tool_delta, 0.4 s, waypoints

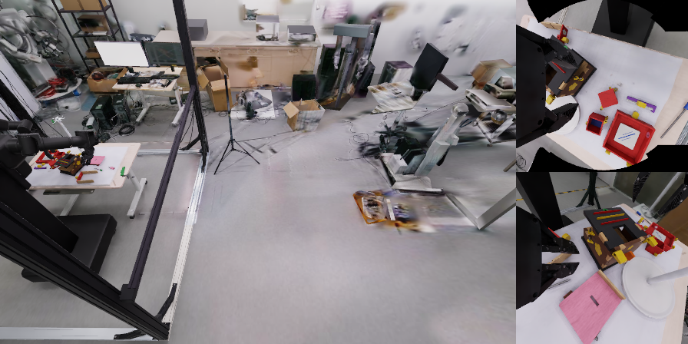R -1582 1644 1578, -55 83 -11, 57 46 68, 23. L -1842 1565 1610, 9 100 1, -40 3 92, 87. Camera 1713, 0 74 67, 100 0 0

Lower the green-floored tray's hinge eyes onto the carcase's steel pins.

R500500500500500500501 L546535552497506473491
